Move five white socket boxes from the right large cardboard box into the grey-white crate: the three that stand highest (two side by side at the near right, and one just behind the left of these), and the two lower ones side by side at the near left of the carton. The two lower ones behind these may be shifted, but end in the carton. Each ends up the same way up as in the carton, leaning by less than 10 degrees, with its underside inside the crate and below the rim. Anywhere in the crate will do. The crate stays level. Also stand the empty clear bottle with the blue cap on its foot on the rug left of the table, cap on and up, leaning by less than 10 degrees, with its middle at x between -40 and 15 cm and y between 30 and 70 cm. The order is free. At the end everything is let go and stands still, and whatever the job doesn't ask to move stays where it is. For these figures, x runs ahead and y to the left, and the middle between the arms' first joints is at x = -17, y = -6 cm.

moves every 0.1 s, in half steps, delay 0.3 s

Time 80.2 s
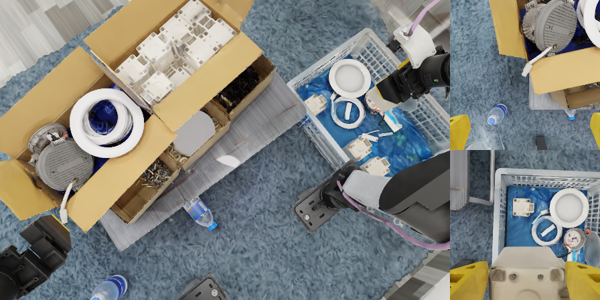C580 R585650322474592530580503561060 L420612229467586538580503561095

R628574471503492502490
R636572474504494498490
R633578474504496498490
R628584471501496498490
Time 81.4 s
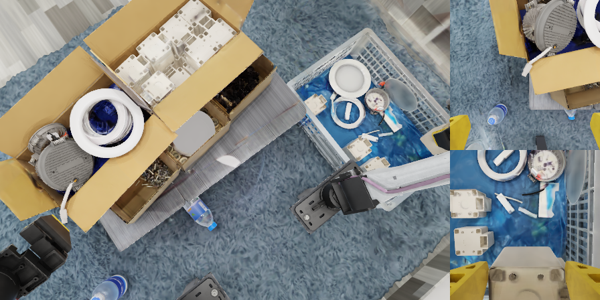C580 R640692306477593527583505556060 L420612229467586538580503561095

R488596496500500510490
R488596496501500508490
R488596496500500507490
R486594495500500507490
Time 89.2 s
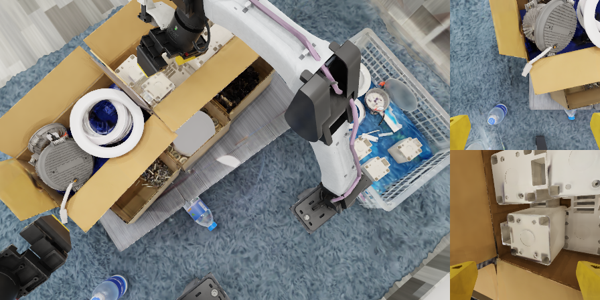C580 R458647324448582476563556554078 L420612229467586538580503561095

R476494517512502511500
R481496513509502509500
R482494512509500509500
R483494510507500507500
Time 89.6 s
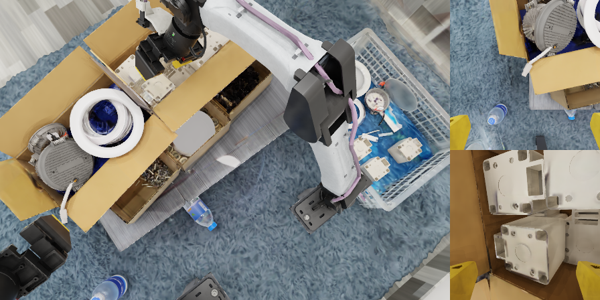C580 R456651325447581477563556554078 L420612229467586538580503561095

R486494510507500507500
R491496506505500503500
R495496504
R499496502
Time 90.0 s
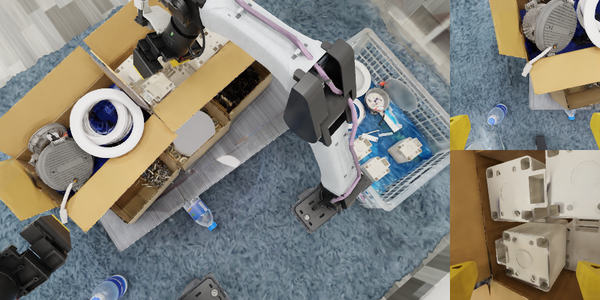C580 R454651326445581478562557554078 L420612229467586538580503561095

R500496503
R500496503
R500496503
R500496503
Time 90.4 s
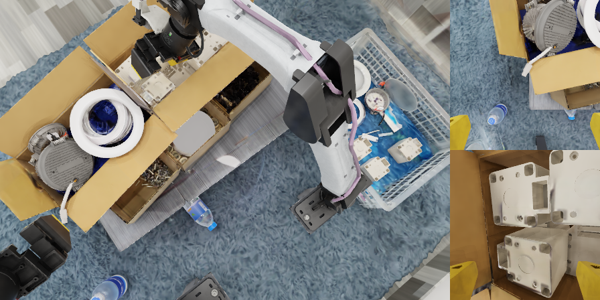C580 R453651326444580479561557555078 L420612229467586538580503561095

R500496503
R500496503
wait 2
R503504500
R504504498
R503504500
R501504498
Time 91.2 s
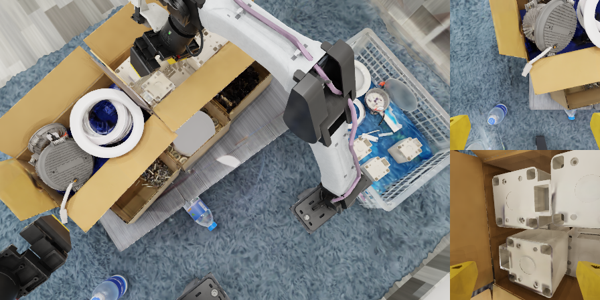C580 R453650327443580480561557556078 L420612229467586538580503561095

R493518495
R483534493498502499500
R473548486498500499500
R464558482500498500500
R467560491
R474560502
R483552510
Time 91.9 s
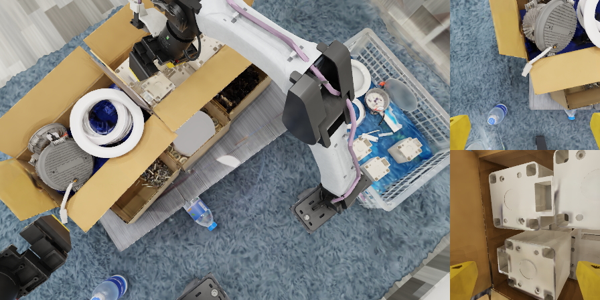C580 R451653325444580480561556556078 L420612229467586538580503561095

R489544512
R493536510
R494532508
R495526507
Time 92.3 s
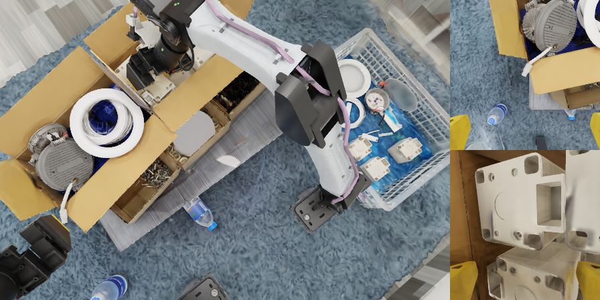C580 R448660324445581479561556556078 L420612229467586538580503561095

R497522505
R499520504
R500520503
R502520501
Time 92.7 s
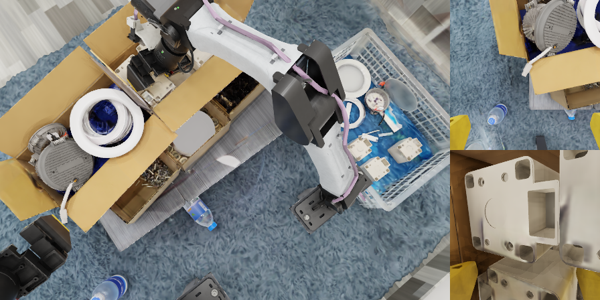C580 R447662324444580480560556557078 L420612229467586538580503561095

R502520501
R502516501
R500508503
R499504502
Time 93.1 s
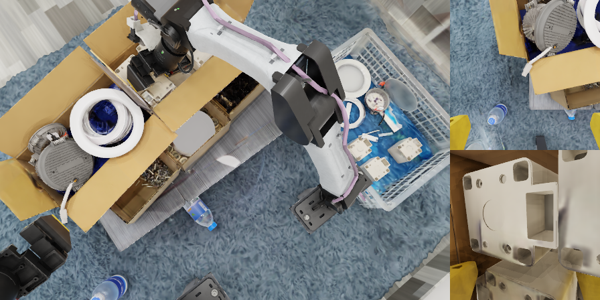C580 R447663324444580480560556557078 L420612229467586538580503561095

hold
hold
R510500510507502493500
R518500520518504485500
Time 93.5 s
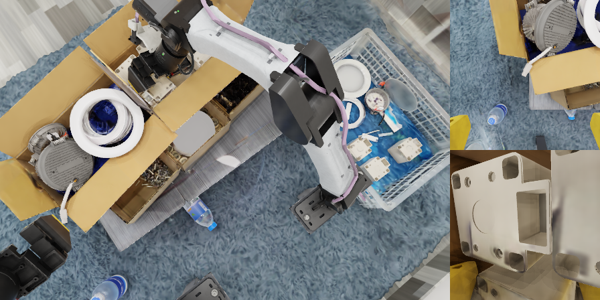C580 R447664325444580480560556556078 L420612229467586538580503561095

R519496521524504480500
R521488519527504475500
R518480513530504475500
R517474510530502475500
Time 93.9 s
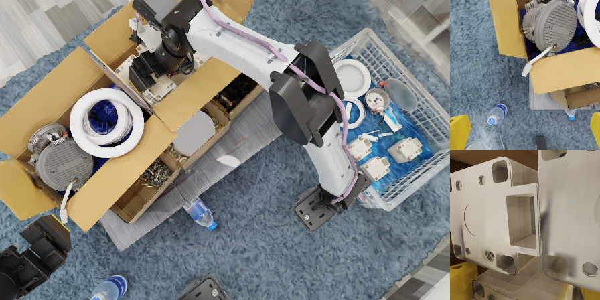C580 R448665326446582483563553557079 L420612229467586538580503561095

R517474507530502475500
R517468510530504475500
R519468511530504475500
R519468511530504475500
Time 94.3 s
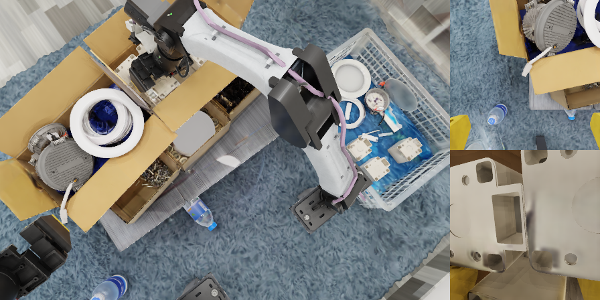C580 R450666328456590495569537561079 L420612229467586538580503561095

R517472504527504475500
R514474500523502477500
R511480498518502481500
R511484495512500484500
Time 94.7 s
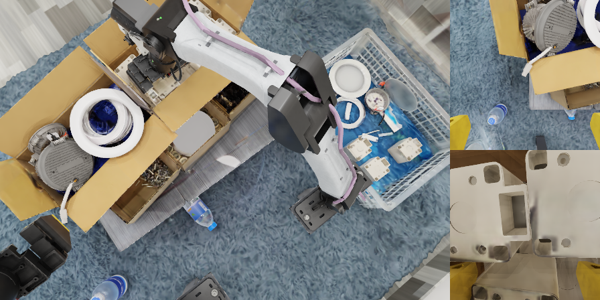C580 R451663329465593506573523565079 L420612229467586538580503561095

R511490498508502489500
R510490500506502492500
R507488500503502495500
R506488499
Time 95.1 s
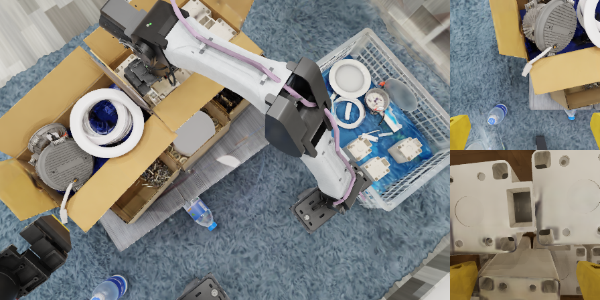C580 R452661329473595515574510567079 L420612229467586538580503561095

R504488498
R503488500
R503490500
R500492500
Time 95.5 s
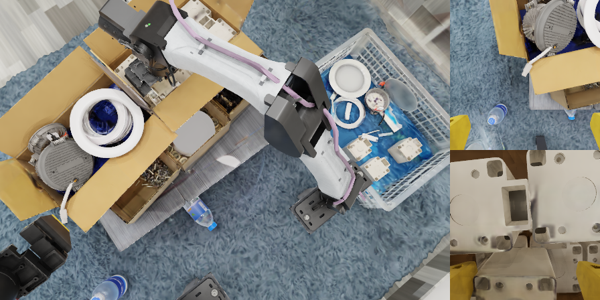C580 R453661329475595516575508566079 L420612229467586538580503561095

hold
hold
hold
hold
